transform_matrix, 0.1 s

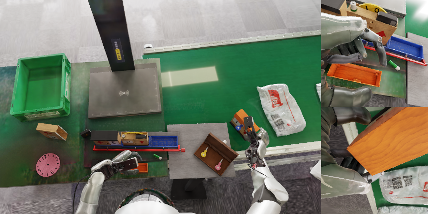R 500 -547 53, 45 26 -86, 53 -85 2, 39, tips 23 109 120, 23 157 123, 2 108 56, -15 114 66, -36 110 60. L 315 77 147, -32 -73 -60, -93 35 7, 36, tips 21 -111 124, 23 -157 127, 2 -109 60, -15 -115 69, -37 -114 64. Camera 73 -34 1300, 43 -1 -90, -3 -100 -1
right matrix: 0.720 0.531 0.447 0.500 0.462 -0.847 0.262 -0.547 0.517 0.018 -0.855 0.053; gripper: 0.039; thumb: 0.023 0.109 0.120; index: 0.023 0.157 0.123; middle: 0.002 0.108 0.056; ring: -0.015 0.114 0.066; little: -0.036 0.110 0.060
left matrix: -0.160 -0.935 -0.317 0.315 -0.586 0.348 -0.731 0.077 0.794 0.068 -0.604 0.147; gripper: 0.036; thumb: 0.021 -0.111 0.124; index: 0.023 -0.157 0.127; middle: 0.002 -0.109 0.060; ring: -0.015 -0.115 0.069; little: -0.037 -0.114 0.064

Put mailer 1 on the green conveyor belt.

right matrix: 0.749 0.502 0.432 0.484 0.435 -0.865 0.250 -0.550 0.499 0.001 -0.866 0.026; gripper: 0.000
left matrix: -0.161 -0.935 -0.316 0.315 -0.587 0.348 -0.731 0.077 0.794 0.068 -0.604 0.146; gripper: 0.037
